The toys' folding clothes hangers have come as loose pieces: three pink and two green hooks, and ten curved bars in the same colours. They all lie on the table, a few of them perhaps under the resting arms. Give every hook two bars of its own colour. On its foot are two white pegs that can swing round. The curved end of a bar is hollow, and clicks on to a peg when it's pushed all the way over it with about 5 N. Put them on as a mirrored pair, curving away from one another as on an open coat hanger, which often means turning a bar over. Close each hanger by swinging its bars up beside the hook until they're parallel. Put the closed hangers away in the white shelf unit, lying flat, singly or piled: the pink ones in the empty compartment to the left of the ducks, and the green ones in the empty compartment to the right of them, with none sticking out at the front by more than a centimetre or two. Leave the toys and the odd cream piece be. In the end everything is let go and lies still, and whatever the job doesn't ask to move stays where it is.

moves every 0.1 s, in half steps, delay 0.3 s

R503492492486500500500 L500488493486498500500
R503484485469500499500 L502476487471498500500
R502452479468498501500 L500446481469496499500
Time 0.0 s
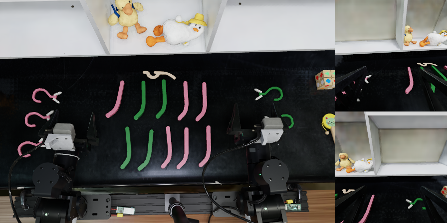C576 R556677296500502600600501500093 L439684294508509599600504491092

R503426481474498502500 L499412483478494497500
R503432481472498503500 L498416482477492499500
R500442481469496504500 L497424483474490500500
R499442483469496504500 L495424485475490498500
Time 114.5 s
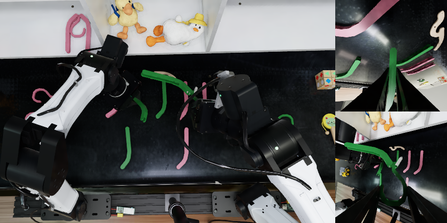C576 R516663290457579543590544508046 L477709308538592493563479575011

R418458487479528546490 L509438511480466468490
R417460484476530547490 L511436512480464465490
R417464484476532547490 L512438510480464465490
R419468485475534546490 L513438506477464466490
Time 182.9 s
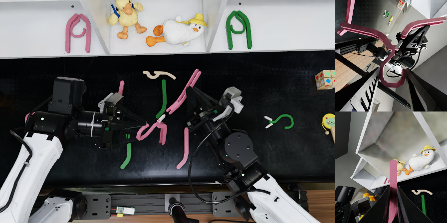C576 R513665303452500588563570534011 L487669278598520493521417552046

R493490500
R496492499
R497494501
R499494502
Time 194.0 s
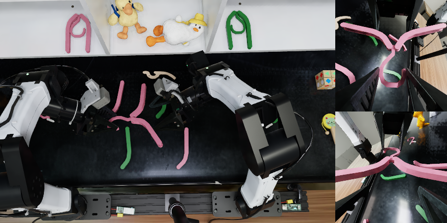C576 R488698291414535463481545587086 L465694288584553487519449416046

R457470474481502504500 L502504494
R460466476484500506500 L503502495
R465464480487498508500 L502502497
R468462479490498508500 L502502497
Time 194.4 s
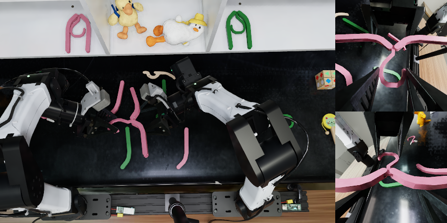C576 R480701289414536464484548586086 L465695287584552486519447417046

R472462481493498510500 L502502497
R473462482495496511500 L502502497
R475460484495496511500
R475460484497496512500
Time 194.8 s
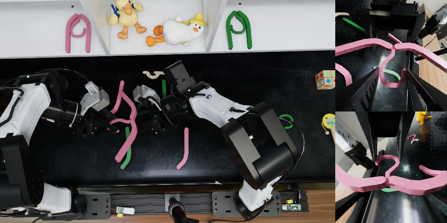C576 R476702287414536464487552584086 L465695287585551486519447418046

R475460484497494512500
R475460484497494512500
R480458487498494513500
R483458489498494513500
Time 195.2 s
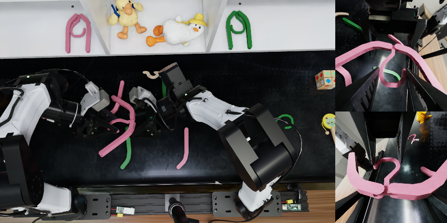C576 R473702286414536465488553584086 L465695287585551486519447418046

R489460488498492513500
R488460490500492514500
R488458490500492514500
R488458490500492514500
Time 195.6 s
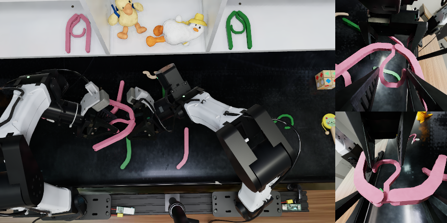C576 R472702286414537465489554583086 L465695287585551486519446418046

R489460491500494514500
R491462492500494514500
R493464493501494513500
R496468492504494512500 L496504499
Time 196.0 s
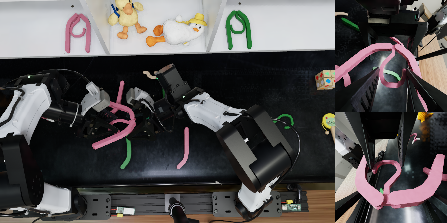C576 R471702285414537464489555583086 L466695287585551486518447418046

R496472495504494512500 L494506498
R496478495505494511500 L492506497498500506490
R499484497504496508500 L491510496496502509490
R498486499506496506500 L489512495495502511490
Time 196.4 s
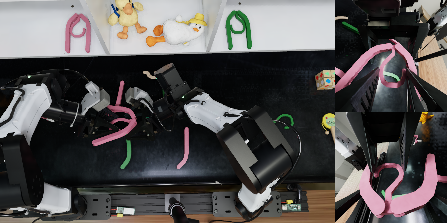C576 R470700285413534463488556582086 L467694287587548487517447417046

R500490500504498505500 L486514496495502511490
R501494503505498503500 L484516495496502514490
R501496503 L484518495496502514490
R501498506 L483518493495502516490
